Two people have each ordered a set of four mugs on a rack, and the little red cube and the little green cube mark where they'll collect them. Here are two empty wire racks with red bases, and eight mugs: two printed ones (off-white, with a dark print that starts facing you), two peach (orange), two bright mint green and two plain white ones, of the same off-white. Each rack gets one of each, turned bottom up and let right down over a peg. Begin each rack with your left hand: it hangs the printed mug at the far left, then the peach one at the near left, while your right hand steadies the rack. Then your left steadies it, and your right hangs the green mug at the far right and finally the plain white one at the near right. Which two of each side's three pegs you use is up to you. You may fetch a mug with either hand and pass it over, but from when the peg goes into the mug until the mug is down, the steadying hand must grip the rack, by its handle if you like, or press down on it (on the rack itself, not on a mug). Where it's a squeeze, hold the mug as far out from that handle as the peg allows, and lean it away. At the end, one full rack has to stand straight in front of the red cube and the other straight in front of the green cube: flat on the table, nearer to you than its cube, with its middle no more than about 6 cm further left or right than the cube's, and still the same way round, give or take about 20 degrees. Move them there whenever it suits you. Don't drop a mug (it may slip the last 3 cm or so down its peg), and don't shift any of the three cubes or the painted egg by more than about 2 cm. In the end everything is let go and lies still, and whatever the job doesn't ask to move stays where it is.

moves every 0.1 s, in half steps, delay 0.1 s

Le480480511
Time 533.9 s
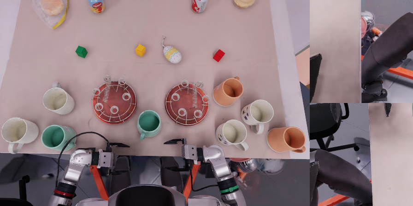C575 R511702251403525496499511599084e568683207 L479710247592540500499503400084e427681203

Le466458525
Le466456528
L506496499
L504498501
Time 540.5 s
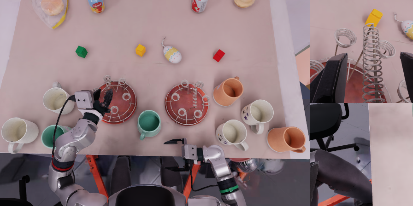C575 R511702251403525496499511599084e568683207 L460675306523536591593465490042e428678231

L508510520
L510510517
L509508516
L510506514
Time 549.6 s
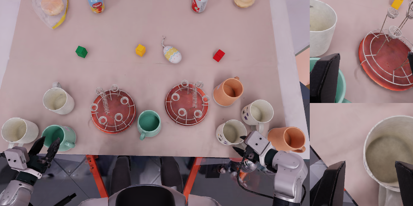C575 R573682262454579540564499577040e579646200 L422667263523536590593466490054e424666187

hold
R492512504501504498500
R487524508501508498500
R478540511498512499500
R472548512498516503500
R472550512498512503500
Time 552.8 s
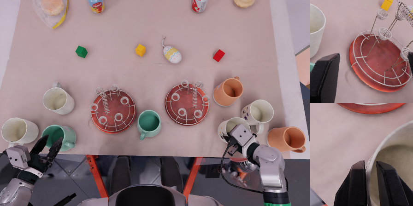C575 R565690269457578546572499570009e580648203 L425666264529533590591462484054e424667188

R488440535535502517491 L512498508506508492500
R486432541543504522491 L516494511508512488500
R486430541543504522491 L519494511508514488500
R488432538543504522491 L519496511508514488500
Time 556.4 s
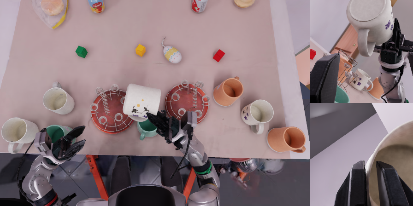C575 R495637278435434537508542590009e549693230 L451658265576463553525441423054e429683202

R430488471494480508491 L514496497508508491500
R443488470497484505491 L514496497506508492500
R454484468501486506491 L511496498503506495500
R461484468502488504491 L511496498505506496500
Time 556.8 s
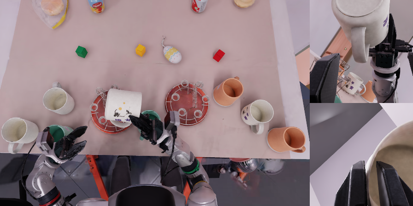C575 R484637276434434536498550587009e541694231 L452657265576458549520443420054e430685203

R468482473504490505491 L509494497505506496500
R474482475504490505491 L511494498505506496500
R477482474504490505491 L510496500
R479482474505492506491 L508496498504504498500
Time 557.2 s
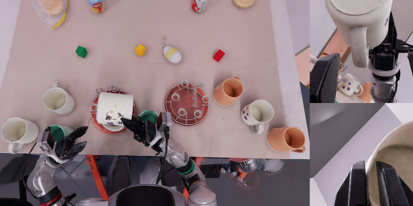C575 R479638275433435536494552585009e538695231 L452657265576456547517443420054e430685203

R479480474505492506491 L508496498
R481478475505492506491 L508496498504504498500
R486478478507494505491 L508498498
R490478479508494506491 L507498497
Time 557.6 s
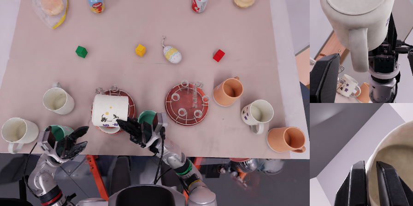C575 R477638274432435535492554584009e536695231 L453657265576455546516444419054e431685204

R495480479508496506491 L504500498
R496478478508496506491
R496476478508494506491
R498476479507494507491
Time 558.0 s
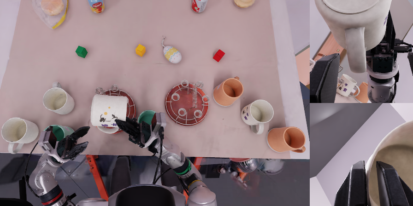C575 R476638274432435535492554584009e535695231 L454657264577454545515445418054e431686204

R500482483507496505491
R501490488
R500492493
R499496497
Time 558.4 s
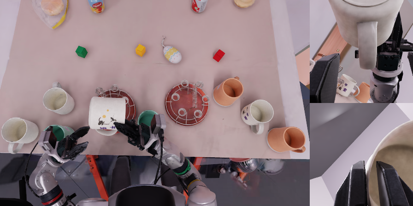C575 R476635271433433532489551585009e535695232 L454657264577454545515445418054e431686204

hold
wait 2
L515496506
L532494510499500497500
L545490512502502494500
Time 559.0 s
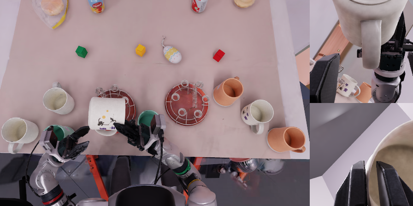C575 R476635271433433531489551586009e535695232 L455657265576454545515444418054e432686204

L548490511
L542492510
L536492508
L529492508
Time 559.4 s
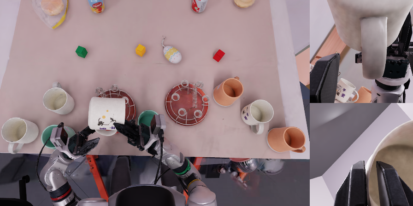C575 R476635271433433531489551585009e535695232 L462655267576453545514445418054e435689206

L524492507
L519492504
L517492504
L517492504
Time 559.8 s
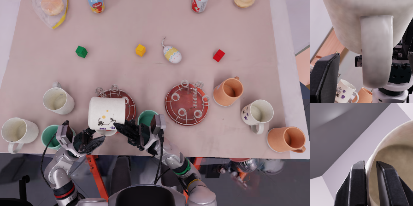C575 R476635271433433531489551585009e535695232 L466654269576453545514445418054e436690208

L517492504
L515494503
L512496501501500498460
L506498499501500498460
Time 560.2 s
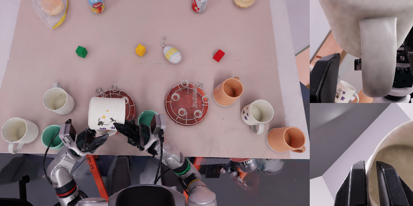C575 R476635271433433531489551585009e535695232 L468653270576453545514445418047e437691209

L504498498501502498460
L503500499500502500479
L504500498500502500481
L504500498500502500481
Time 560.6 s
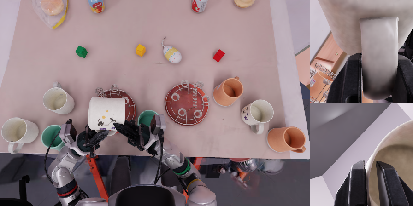C575 R476635271433433531489550586009e535695232 L469653270575452545514445418019e438691209

L504500498500502500481
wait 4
R500502500500500500531
R500502500499500502531
R497504501498500499522 L497496501
R494508501 L494494501
R494508501 L494494501
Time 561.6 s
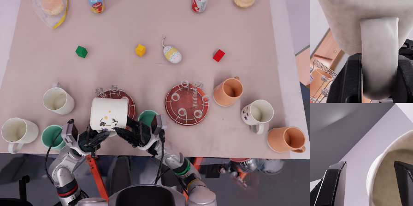C575 R476634271434431531489550586039e534695232 L470654269576453544513444418019e438691209

R497508501 L496496499
R497506501
hold
R500502500 L498498499
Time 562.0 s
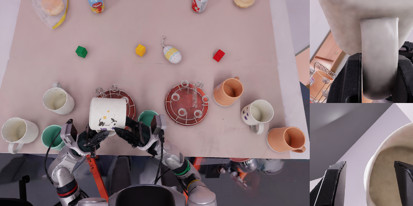C575 R476635271434432532489551586039e535695231 L469653269576452545514445418019e437691209

R514510497 L490496500
R525516495 L483496500
R538518490 L473496501
R545516488 L471494499
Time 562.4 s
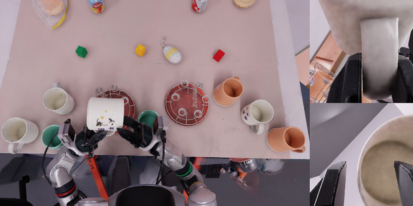C575 R478638271433434533491552585039e537695230 L467653269576452544514445417019e436690210

R537524499510498490468 L481494524496504509490
R528528509517496475468 L495494550491508520490
R521530519521496466482 L502494564488508528490
R520530524517498465500 L499500568485504529490
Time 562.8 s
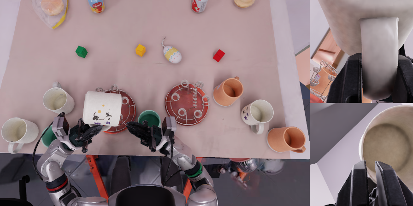C575 R483644271425439527495547588006e546694229 L465651274581460542516446418019e430686216

R513530524515500464500 L494498564487498530490
R507528522512500462500 L490496564488494531490
R486530520510500461500 L483494559490490532490
R472532519507502461500 L479492558493488531490
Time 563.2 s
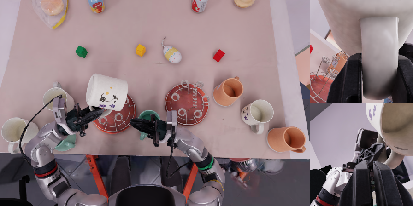C575 R484649274413455522503539592004e554689233 L465649284587476543524445420019e425677226

R452536520506506460500 L476492556493488531490
R439542518505506457500 L475492553494486530490
R458528512505506472500 L480498535494490520490
R460528516505504472500 L486504531495492521490
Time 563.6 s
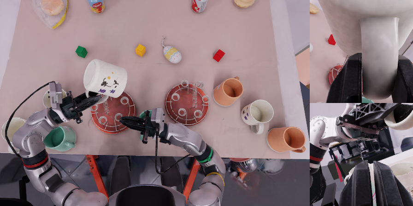C575 R475656276405478520513532594004e553684242 L462647294587497549540448424019e422665233

R454528524508504467500 L486504534495492525490
R447530531510502461500 L485510543497494532490
R451536536510502458500 L481522545494494533490
R459532545508502457500 L469532544493494534490
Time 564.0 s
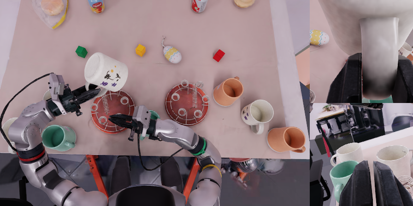C575 R466661279402498519519523596004e548679250 L461649299586512550549453426019e422658238

R464528548508502457500 L460532540495494535490
R474520552505504457500 L444534532495494535490
R480516554505506457500 L434536522495494535490
R488510555506508460500 L420536510495492535490
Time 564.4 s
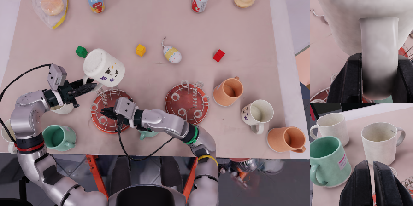C575 R458666285405524519522512597004e541669259 L455654305581530549558461428019e423651241

R493508551505508465500 L424530501494494533490
R499504540503508475500 L440518499497494525490
R499514526502506487500 L453510497497496518490
R497520518501504496500 L460502494500496514490
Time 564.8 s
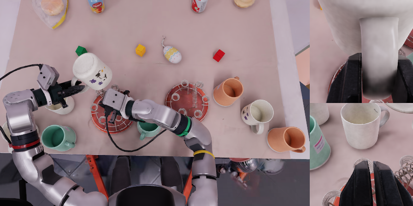C575 R456669292413543523527503596004e535660263 L444661304574546549565469431019e423648242

R494516513 L465498495500496510490
R494508513 L471496497502496508490
R494504513 L475494497502496508490
R498508510502504501500 L477492498503496507490
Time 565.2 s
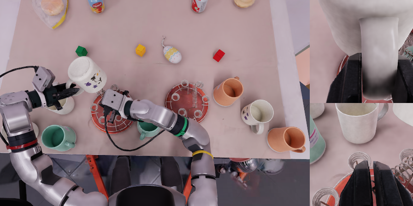C575 R455673293413544523527503596004e534661263 L440662303572551548566471431019e423647241

R500514510 L480490501503496507490
R502518508 L480490501503496507490
R503522507 L480490501501496506490
R504526508496502495500 L480492501502496504490
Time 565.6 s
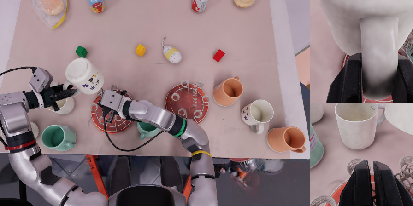C575 R454673293412541524527501596004e533662263 L437663302570554547567473431019e423646241

R507524507495502494500 L486492503503496502490e499484494
R510522507494504491500 L491490503e497484493
R511524505494504491500 L495488504
R511522505494504491500 L497492505
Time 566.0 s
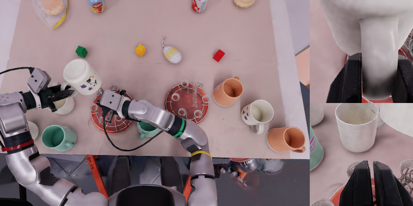C575 R453673294411539524526500597004e533663262 L436663302569555547568474431019e423644240

R511522505493504493500 L494488505503494499490
R512522504493504493500 L494488505
R511522505493504493500 L495488504
R511522505494504491500 L496494502
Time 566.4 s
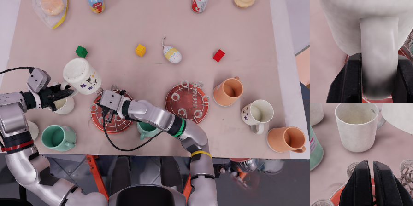C575 R453673294411539524526500597004e533663262 L435663302569555548568474432019e423644240

R511524505493504493500 L497496501
R512522504493504493500
R511522505493504493500
R511522505493504493500
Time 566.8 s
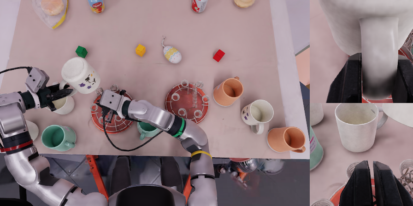C575 R453673294411539524526500597004e533663262 L435662302568554549569474433019e423644240

R511524505493504493500
R512522504494504491500 L499506502
R512522504493504493500 L497512501
R511524505493504493500 L496516502
R513524506493504493500 L496518502498500496490
R513524506493504493500 L499510502
R512522504493504493500 L500514500
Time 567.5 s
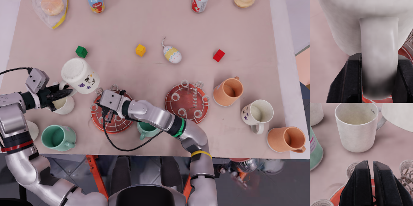C575 R453673294411539524526500597004e533663262 L434664302568554549570474433019e423644240

R513524506494504491500 L500518500
R513524506494504491500 L499518502498500496490
R513524506492504490500 L501518503
R512522504493504493500 L499518502
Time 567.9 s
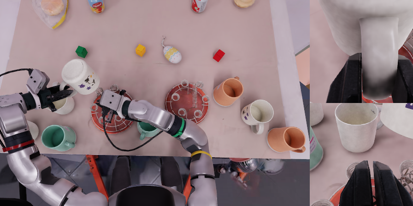C575 R453673294411539524526499597004e533663262 L433666303568554549569473433019e423645241

R512522504493504493500 L499518502498500496490
R512522504493504493500 L501518503
R513524506491504492500 L502520501
R513524506491504492500 L501520498
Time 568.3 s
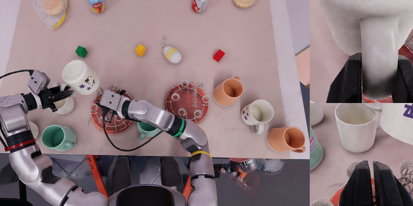C575 R453673294411539524526499597004e533663262 L433669303569554549570471434019e423647241

R513524506493504493500 L502518501499500497490
R511522505493504493500 L502518501
R512522504493504493500 L504516501
R512522504493504493500 L503512499e499496497
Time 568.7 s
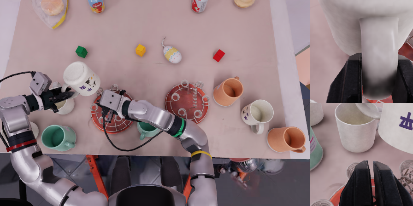C575 R453673294411539524526499597004e533663262 L432672303569554549570471434019e423648241

R512522504493504493500 L506512499
R513526506491504492500 L504516498
R513524506491504492500 L504520498
R513524506491504492500 L504518498
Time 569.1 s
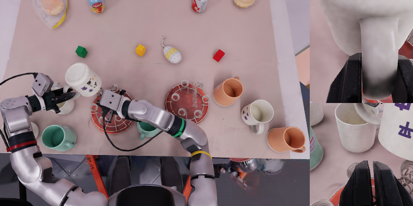C575 R453673294411539524526499597004e533663262 L433674303569553549569470434019e423648240

R512522504493504493500 L504518498
R512524504494504491500 L504516498
R512524504494504491500 L501510498
R513524506491506492500 L504508498
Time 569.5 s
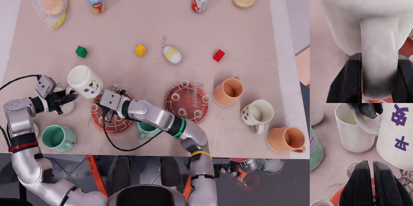C575 R452673294411539524526499597004e533663262 L434678302569554548569470434019e422650239

R513524506491506492500 L504508498503500499490
R513524506491504492500 L507510497
R514524505491504492500 L508510498504500501490
R512524504493504493500 L509510497
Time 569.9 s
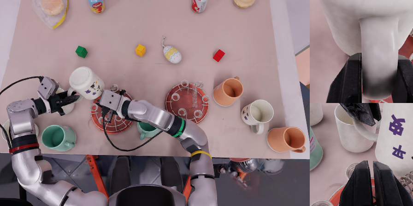C575 R452673294411539524526499596004e532663262 L435680302569554548569471434019e421651238

R512524504494504491500 L508510498
R514524505492504490500 L507504500
R514526505491504492500 L504506501503500502490
R514524505491504492500 L506510499504500505490
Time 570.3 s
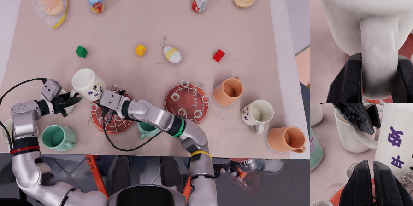C575 R452673294411539524526499596004e532663262 L436682302568554549570472434019e420652237

R514524505493504493500 L504512498504500508490
R514524505493504493500 L506512499505500506490
R513524506493504493500 L506510499505500506490
R513524506492504490500 L504510501505500506490
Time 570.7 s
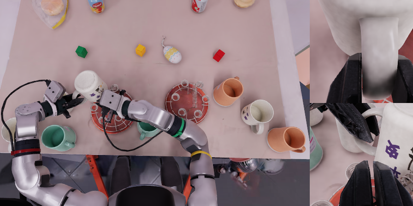C575 R452673294411539525526499596004e532663262 L437685301566557549571476433019e420652235

R514524507492504490500 L502506501505500503490
R514522505493504493500 L502506501505500506490
R514522505493504493500 L500508500505498506490
R514522505493504493500 L502512501506500509490
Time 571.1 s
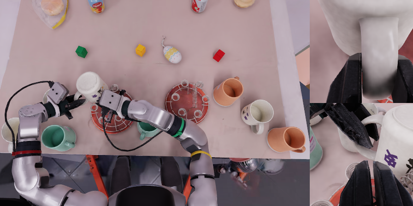C575 R452673294411539524526499596004e532663262 L437687301563559550572480433019e419652234

R513524506491504492500 L502512501507500507490
R514524507491504492500 L501512503507500507490
R514524505493504493500 L500514500506500509490
R512524504493504493500 L499506502505500506490
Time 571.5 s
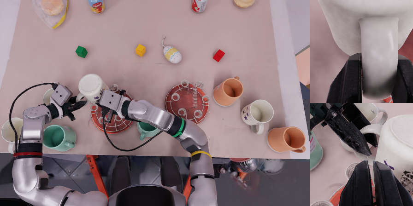C575 R452673294411539524526499596004e532663262 L438690300561561551572485432019e419653233

R514524505493504493500 L498508499504500508490
R513524506492504490500 L497510501506500509490
R514524505492504490500 L498514499506500509490
R513524506494504491500 L497514501506500509490
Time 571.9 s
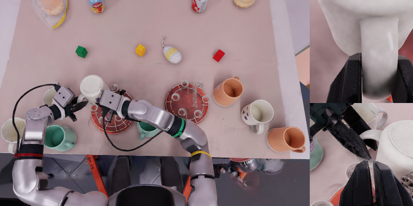C575 R452673294411539524526499596004e532663262 L438692300558562553573490432019e418653232

R514522505493504493500 L496514499506498509490
R513524506493504493500 L496514499508498510490
R513524506493504493500 L496510499504500508490
R513524506493504493500 L497508501505500506490
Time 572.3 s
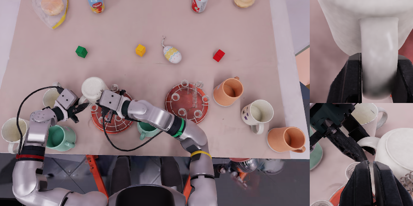C575 R452673294411539524526499597004e532663262 L438695300555564554573495432019e418654230

R514522505493504493500 L496512502
R514522505493504493500 L497514501
R514524505491504492500 L497514501503500502490
R514524507491506492500 L498518499
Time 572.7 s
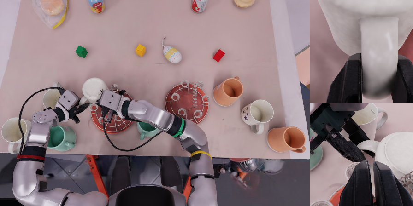C575 R452673294411539524526499597004e532663262 L438696300554564555573497432019e418654230

R514524507491506492500 L498520499502500504490
R514524505491504492500 L497518498
R514524505491504492500 L495516497
R512524504491504492500 L495516497
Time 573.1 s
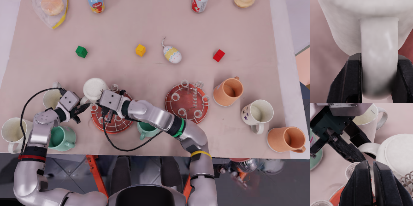C575 R452673294411539524526499597004e532663262 L439697300554563556573500431019e418655230

R512524504491504492500 L493516495
R512524504491504492500 L495516494
R513524502493504493500 L495516494
R512524504493504493500 L496514495
